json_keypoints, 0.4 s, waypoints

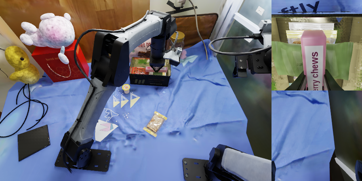R 236 -310 237, 38 -13 -92, -6 -99 11, 98. L 420 -33 74, 8 -4 -100, -100 4 -8, 20. Camera -76 -2 542, 60 10 -79, 10 -99 -5
{"right": {"points": [190.5, -295.2, 347.3, 239.7, -251.9, 230.9, 233.0, -368.5, 244.0]}, "left": {"points": [410.1, -28.5, 193.7, 400.1, -32.4, 72.6, 440.0, -34.0, 75.9]}}

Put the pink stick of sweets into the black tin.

{"right": {"points": [191.4, -295.8, 347.7, 240.7, -252.1, 231.3, 233.5, -369.4, 244.2]}, "left": {"points": [412.5, -27.2, 192.2, 413.7, -32.6, 71.9, 433.6, -33.3, 73.8]}}
